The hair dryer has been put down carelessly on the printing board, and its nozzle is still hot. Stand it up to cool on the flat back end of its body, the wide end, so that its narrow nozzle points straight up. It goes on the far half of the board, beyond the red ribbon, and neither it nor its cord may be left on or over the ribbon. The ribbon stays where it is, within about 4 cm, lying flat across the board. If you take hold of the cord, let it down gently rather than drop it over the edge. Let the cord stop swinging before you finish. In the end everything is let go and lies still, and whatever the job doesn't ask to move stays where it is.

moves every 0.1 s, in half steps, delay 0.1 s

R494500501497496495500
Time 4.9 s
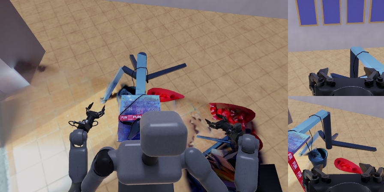C561 R612777362466559573591499542090e614740219 L417776386522526594597499477089e406782232

R488500499496490488500
R471498501494478479500e530430514
R462498501491470469500e540410525
R445504499487458462500
R433500500487450457500
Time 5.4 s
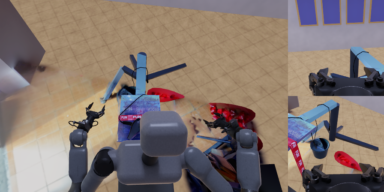C561 R605777362466571562578484561090e621729225 L417776386522526594597499477089e406782232

R424498505491444460500
R416498507491440464500e559440585
R405502508492438471500e562450601
R392508508491434473500
R375510510495436485500
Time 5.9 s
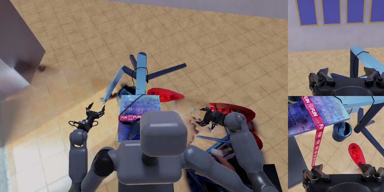C561 R585778362465586537529472592090e634719246 L417776386522526594597499477089e406782232

R361510513497438495500
R360516506496444502500
R358516503499448507500
R360518495502448508500
R361518488502448508500
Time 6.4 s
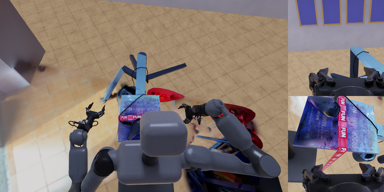C561 R551781364451586516483472594090e643724280 L417776386522526594597499477089e406782232

R362518480504448507500
R363520473505448506500
R364520466507448505500
R363522460509448504500
R368522453516448501500
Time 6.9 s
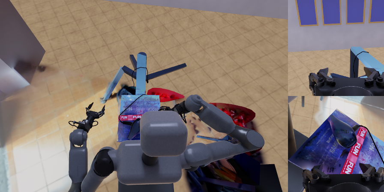C561 R518786358444583498445465576090e638733312 L417776386522526594597499477089e406782232

R372520446519448497500
R389514449520454494500
R408510455521462494500
R435506466516474496500e445484573
R457504473510482497500e462476549
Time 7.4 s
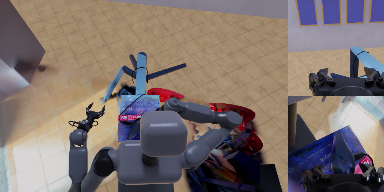C561 R495790348449586494423458548090e624738338 L417776386522526594597499477089e406782232

R482502491505492497500
R494500496
hold
hold
R493508499
R488516499502500499500
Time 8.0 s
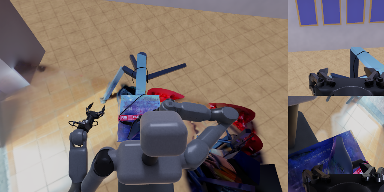C561 R491791346451587495420457542090e618736345 L417776386522526594597499477089e406782232

R478532493502500495500
R470546490502500490500
R465556484501500488500e440496553
R463560485502500486500e432492555
R470556490503498489500
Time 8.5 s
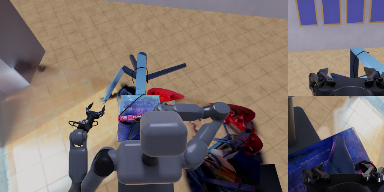C561 R485803345458591498418464544090e609737352 L417776386522526594597499477089e406782232

R470550490
R478546491
R483542493
R487534496
R489528497
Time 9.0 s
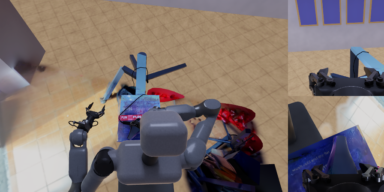C561 R479813344460591498417464542090e601740357 L417776386522526594597499477089e406782232

R494518496
R496512497
R497506499e494496505
Re494494505
hold
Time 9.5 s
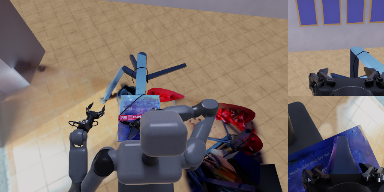C561 R478816344460591498417464542090e600742358 L417776386522526594597499477089e406782232

hold
hold
R500500500499500498460
R500500500499500498460
R500500500500500500460
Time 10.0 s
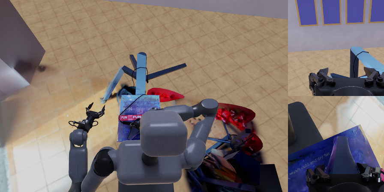C561 R478816344460592498417465542072e599741358 L417776386522526594597499477089e406782232

R502500499500500500460
R500500500500500500460
R500500500500500500460
R500494500
R498486501
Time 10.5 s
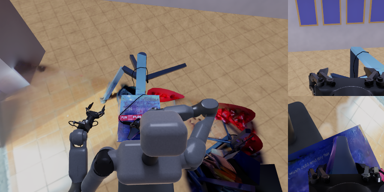C561 R478816344460592498417465542072e599740358 L417776386522526594597499477089e406782232

R497466504
R493448508
R493430522497504511490
R496420531491506518490
R509418554485512528490
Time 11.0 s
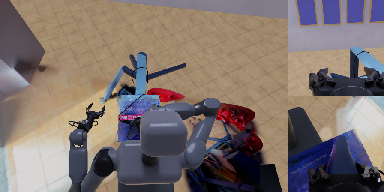C561 R478804345456590493419464545072e604739355 L417776386522526594597499477089e406782232

R517418568478516536490
R528430582473522540490
R535440586474524542490
R539454586472524541490e567512421
R540462583472522541490e550510434
